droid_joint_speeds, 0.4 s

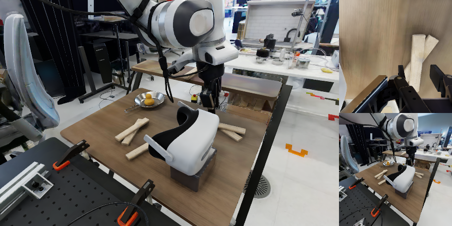R joints 6 39 -16 -105 7 149 68, 667 -125 95, 10 -13 -99, 98 19 8, 40. Camera 196 -318 404, 65 52 -55, 60 -80 -4

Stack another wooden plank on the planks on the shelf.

[0.03, 0.01, -0.03, 0.00, 0.04, 0.01, -0.03, 0.54]
